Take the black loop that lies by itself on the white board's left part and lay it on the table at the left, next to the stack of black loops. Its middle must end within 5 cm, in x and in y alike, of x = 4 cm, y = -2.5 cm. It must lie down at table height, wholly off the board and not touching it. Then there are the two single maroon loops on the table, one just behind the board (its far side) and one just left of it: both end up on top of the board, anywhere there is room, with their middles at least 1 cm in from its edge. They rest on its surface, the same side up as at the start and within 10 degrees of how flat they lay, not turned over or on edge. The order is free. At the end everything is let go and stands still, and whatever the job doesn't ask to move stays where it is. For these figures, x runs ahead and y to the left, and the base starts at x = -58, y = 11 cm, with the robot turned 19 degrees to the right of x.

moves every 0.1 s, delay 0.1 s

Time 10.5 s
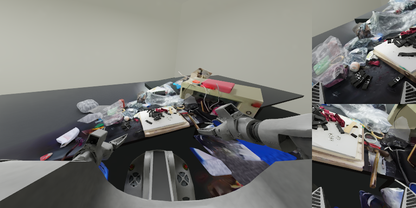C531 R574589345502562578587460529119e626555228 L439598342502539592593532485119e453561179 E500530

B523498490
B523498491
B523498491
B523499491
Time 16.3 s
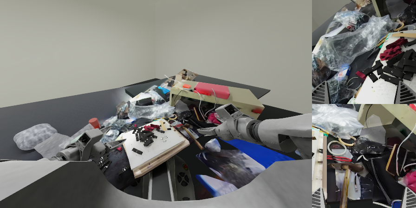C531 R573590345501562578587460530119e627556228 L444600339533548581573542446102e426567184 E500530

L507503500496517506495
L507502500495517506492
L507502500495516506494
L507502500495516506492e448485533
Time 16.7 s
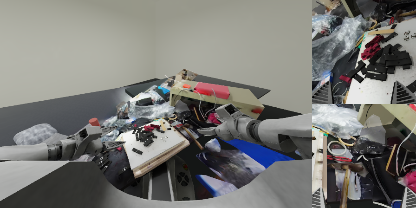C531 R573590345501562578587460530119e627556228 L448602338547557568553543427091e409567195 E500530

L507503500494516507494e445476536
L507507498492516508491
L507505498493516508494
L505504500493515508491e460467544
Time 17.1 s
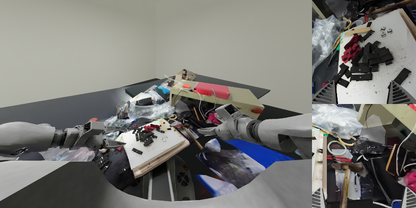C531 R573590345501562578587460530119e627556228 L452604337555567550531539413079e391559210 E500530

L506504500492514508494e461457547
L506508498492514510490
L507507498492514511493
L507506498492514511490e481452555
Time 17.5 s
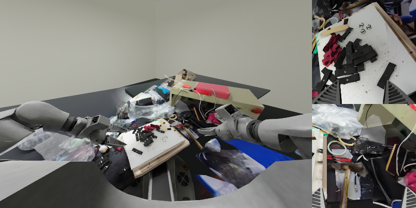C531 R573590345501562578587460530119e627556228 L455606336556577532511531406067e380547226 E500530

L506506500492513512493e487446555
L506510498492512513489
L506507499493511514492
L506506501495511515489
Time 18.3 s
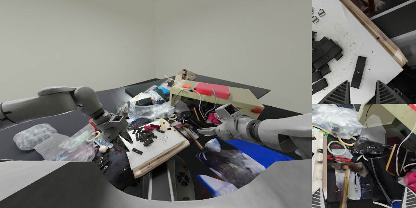C531 R573590345501562578587460530119e627556228 L462618329536593499479507403038e377526263 E500530

L515492514503515526500e525465609
L513490512504516528500e532455611
L508487512505516526500e532448599
L502486512507515527500e535444592
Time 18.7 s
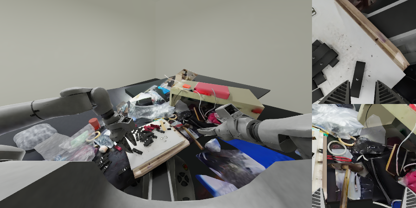C531 R573590345501562578587460530119e627556228 L468621329529595494473502404038e380527278 E500530

L495486512508514527500e537442582
L489486513509512525500e538443570
L487487515509509522500e536447557
L489487518509507518500e534455544
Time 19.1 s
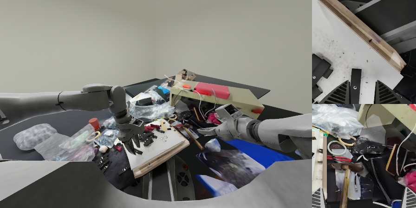C531 R573590345501562578587460530119e627556228 L469622327508599493462497408038e387520296 E500530

L497487519509505511500e527468530
L502492512505502504500
L501496506
L500499502
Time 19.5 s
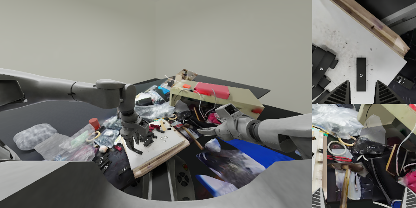C531 R573590345501562578587460530119e627556228 L469619331499600500458500409038e395511306 E500530

hold
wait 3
L501505501
L503510500
L504517498
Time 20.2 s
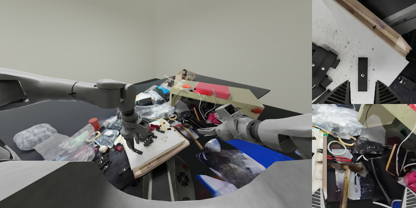C531 R573590345501562578587460530119e627556228 L469621331499600500458500409038e396511307 E500530

L504520499500501500500e509500509
L503518499e509495508
L503511505
L502508502
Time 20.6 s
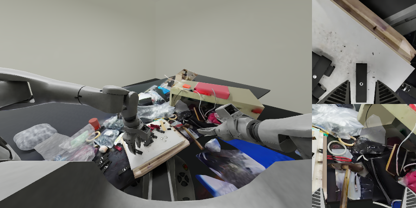C531 R573590345501562578587460530119e627556228 L470628331498600501458500409038e398511309 E500530

L501507499
L501505500e505492503
L501504500e505490503
L502499505
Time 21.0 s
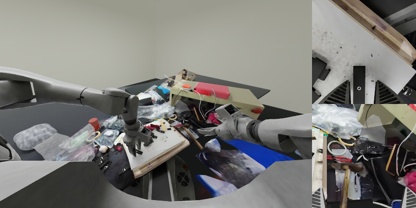C531 R573590345501562578587460530119e627556228 L470630330498600499458499409038e399511310 E500530

L500500500500500500500 B500500500
L500500500
hold
hold
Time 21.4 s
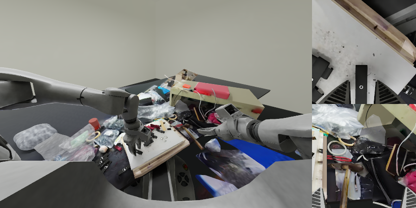C531 R573590345501562578587460530119e627556228 L470630331498600500458499409038e399512310 E500530

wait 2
L501501499500500500493
L500501499500500500493
L500501500500500500477
L500501500501500500480e501495500
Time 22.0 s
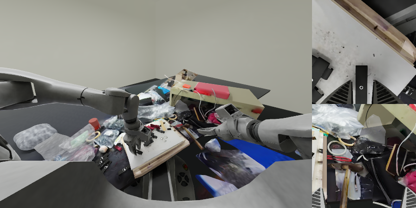C531 R573590345501562578587460530119e627556228 L470630330498600499458499409025e399512310 E500530

L500501500501500500493e501495500
hold
hold
hold
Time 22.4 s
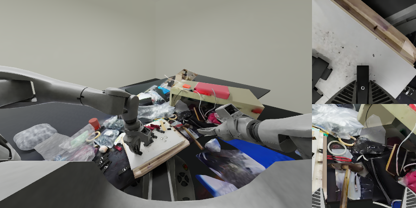C531 R573590345501562578587460530119e627556228 L470631330498600500458499409016e400510310 E500530

L500492500500501500484
L500484500
L500482501
L500484501
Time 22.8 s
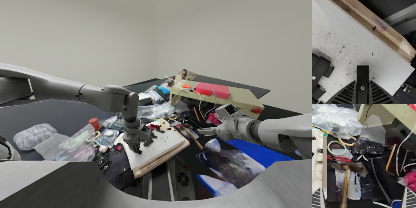C531 R573590345501562578587460530119e627556228 L470626330498600500458499409016e399508310 E500530

L501490501e501485497
L501496501e502488499
L501498504
hold
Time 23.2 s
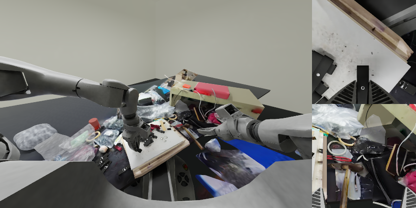C531 R573590345501562578587460530119e627556228 L470623330498600500457499409016e399504309 E500530

hold
hold
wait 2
L493500499501502500490
L487500497501504500490
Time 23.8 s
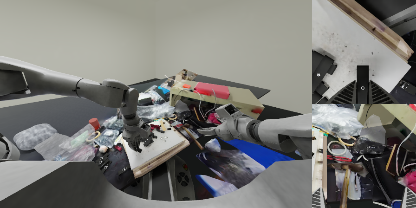C531 R573590345501562578587460530119e627556228 L469624330498600500456499410016e398504307 E500530

L479498496500506499490
L472497496500508499490
L464496495501510499490e471490458
L459496494501512500490e468497448
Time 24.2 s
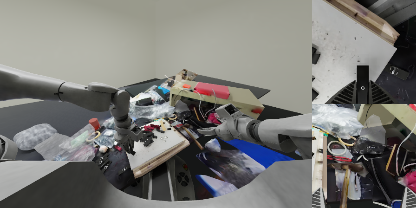C531 R573590345501562578587460530119e627556228 L459625326498600499447498415016e391503298 E500530

L464501502503510499490
L467516498502507498490
L480526498500503499490
L493530499e503502508
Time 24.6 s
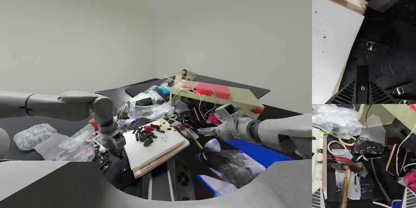C531 R573590345501562578587460530119e627556229 L445631324499600501436500423016e381508282 E500530

L497528499e508495517
L498518504
L499513502
L499510498
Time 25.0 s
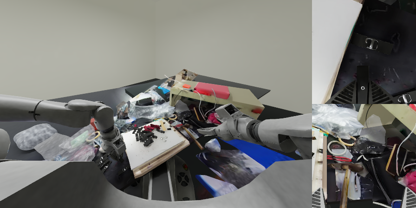C531 R573590345501562578587460530119e627556229 L444640325499600501436500423016e383507286 E500530

L499507498e507488510
L499505499e508486510
L497498509502500501517
L498499505501500500517
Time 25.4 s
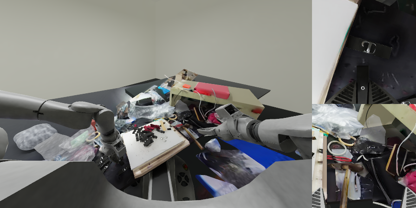C531 R573590345501562578587460530119e627556229 L444642323499600500436499423016e384505289 E500530

L499500501501500500515
Le502495502
Le503495503
L499499503
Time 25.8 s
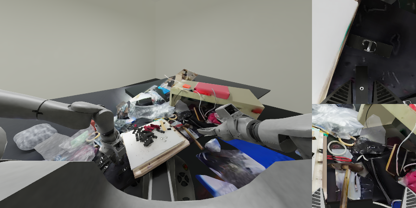C531 R573590345501562578587460530119e627556229 L444642324499600501436500423031e385504289 E500530

hold
hold
hold
L500493500
L500486501
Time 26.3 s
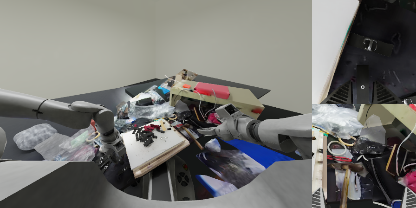C531 R573590345501562578587460530119e627556229 L444641324498600501436500423031e384504288 E500530

L498479506501498498500
L495474511503496497500
L489480528506494496500e490497472
L486488538507493495500e493499479
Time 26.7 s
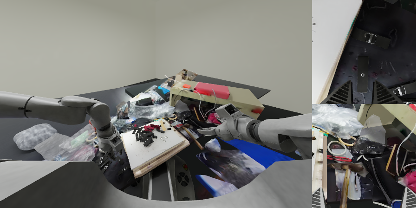C531 R573590345501562578587460530119e627556229 L441635326500600503439502420031e381504281 E500530

L484491540507494496500
L486496532506495497500
L490498522504496498500
L494499514502498498500
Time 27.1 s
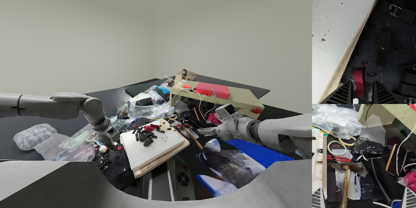C531 R573590345501562578587460530119e627556229 L435632340504599511447512416031e379505275 E500530

L498500507
L501499502e501496501
L502499500
hold
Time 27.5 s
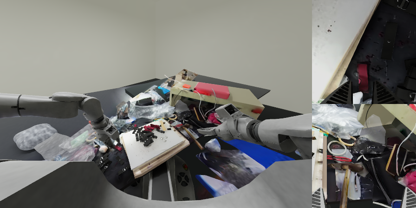C531 R573590345501562578587460530119e627556229 L433632343505599513448514416031e379505275 E500530

hold
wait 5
L499507502
L499514504500499500500
L498519499
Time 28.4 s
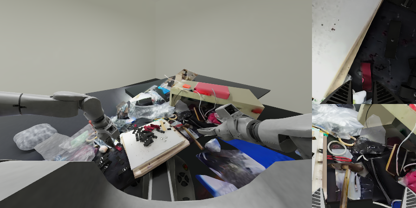C531 R573590345501562578587460530119e627556229 L434633345506599514448515416031e380504277 E500530

L497520497
L497515498
L497512497
L499508498
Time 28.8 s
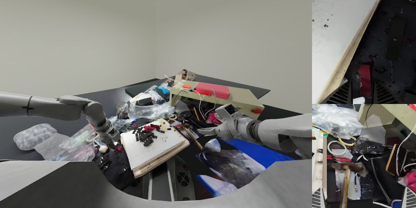C531 R573590345501562578587460530119e627556229 L434639344506599513448514416031e381504281 E500530

L499506499
L498504499500499500476
L498502499500499500476
L499501500500500500493
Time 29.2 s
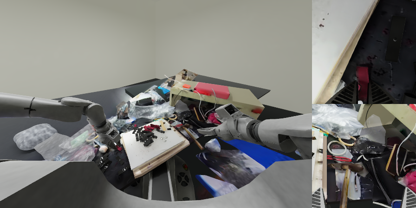C531 R573590345501562578587460530119e627556229 L434641344506599513449514415010e381504282 E500530

hold
hold
hold
L499491500500500501490
L499482500500500501490
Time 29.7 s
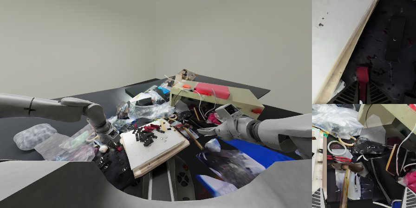C531 R573590345501562578587460530119e627556229 L433640344505599512448513415010e381504280 E500530

L500471502500499500491
L501464503
L503469504e493504479
L503476505e496503484
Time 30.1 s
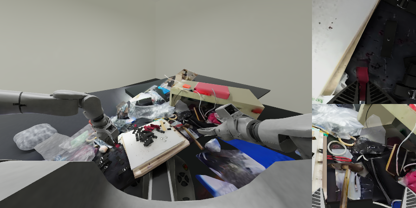C531 R573590345501562578587460530119e627556229 L433628344505599512449513415010e379503275 E500530

L502488501
L501495502
hold
hold
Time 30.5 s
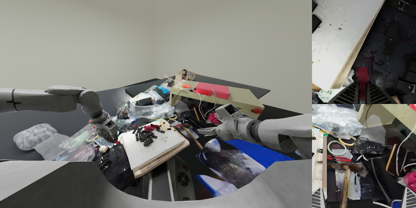C531 R573590345501562578587460530119e627556229 L433625344505599513449514415010e379504272 E500530

hold
L506500498499497500491
L511500498498494500491
L517502496496489501491
L521503494495485502491
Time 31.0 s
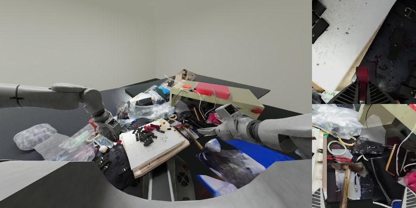C531 R573590345501562578587460530119e627556229 L437624345506599512455514412010e381500277 E500530

L525506490493481504491
L529507488492478504491
L525510487492480504491
L521511488493483503491
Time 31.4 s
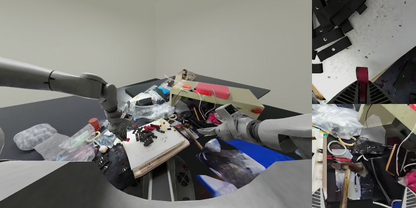C531 R573590345501562578587460530119e627556228 L451623345501600505486505401010e392494296 E500530

L516512492495488502491
L511515493496493502491
L505513495498497502491
L500511496
